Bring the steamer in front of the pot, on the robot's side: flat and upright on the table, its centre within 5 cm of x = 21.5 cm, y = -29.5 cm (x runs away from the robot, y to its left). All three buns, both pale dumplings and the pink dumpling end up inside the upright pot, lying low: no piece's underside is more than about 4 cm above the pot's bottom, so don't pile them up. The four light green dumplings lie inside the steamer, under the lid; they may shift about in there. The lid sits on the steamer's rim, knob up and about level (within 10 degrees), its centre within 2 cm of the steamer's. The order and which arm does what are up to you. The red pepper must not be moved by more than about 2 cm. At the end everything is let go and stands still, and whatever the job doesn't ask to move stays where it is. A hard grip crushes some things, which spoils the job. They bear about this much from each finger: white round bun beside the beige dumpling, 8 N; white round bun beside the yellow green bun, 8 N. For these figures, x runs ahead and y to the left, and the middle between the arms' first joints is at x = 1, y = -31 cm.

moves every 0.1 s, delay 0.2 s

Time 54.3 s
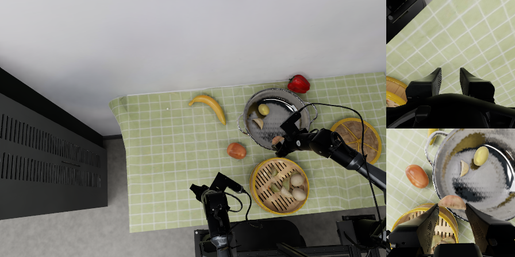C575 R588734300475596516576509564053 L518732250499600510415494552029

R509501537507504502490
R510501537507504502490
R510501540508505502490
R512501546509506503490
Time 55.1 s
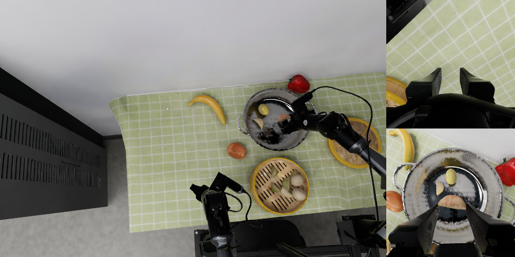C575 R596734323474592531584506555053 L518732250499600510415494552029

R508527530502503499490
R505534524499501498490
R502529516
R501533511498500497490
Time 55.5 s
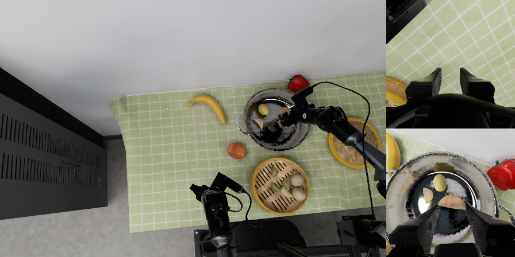C575 R600742331476591533586504551053 L518732250499600510415494552029

R499536510497500497490
R498527508
R499523506
R499519505
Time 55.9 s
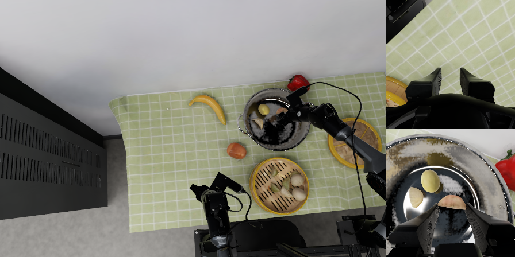C575 R601753333479594528586503551053 L518732250499600510415494552029

R498513505
R499510504
R499507503500500500514
R499505502500500500511
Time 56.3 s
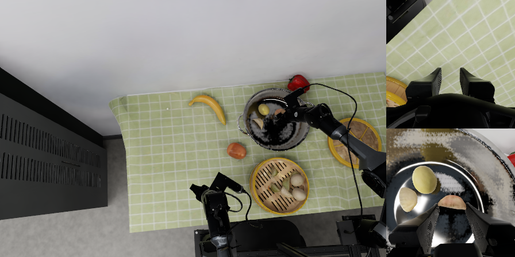C575 R601757334479594529586503551053 L518732250499600510415494552029

R499504502501500500507
R499503502
R499502502
R500503501
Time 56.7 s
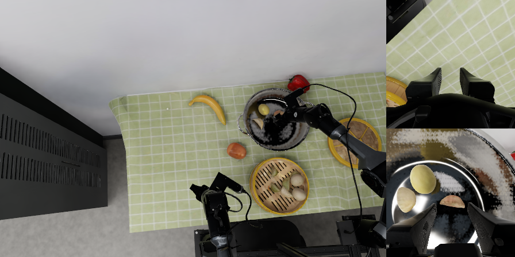C575 R601757334479594529586503551064 L518732250499600510415494552029

R502492497
R504480493
R506464490
R507451488502500501500
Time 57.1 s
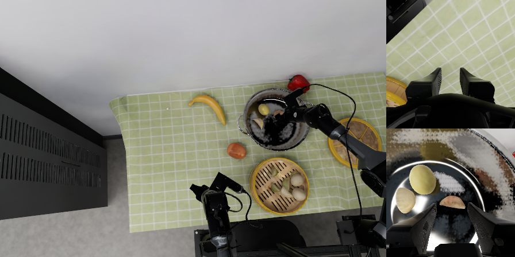C575 R601757334479593529586503551064 L518732250499600510415494552029

R508445488502500501493
R508444487502500501493
R506462490
R503479493
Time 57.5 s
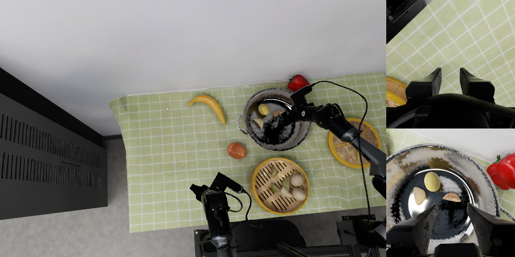C575 R602741332478592532586503551058 L518732250499600510415494552029

R501491496
R501496497
R500495498
R500495498
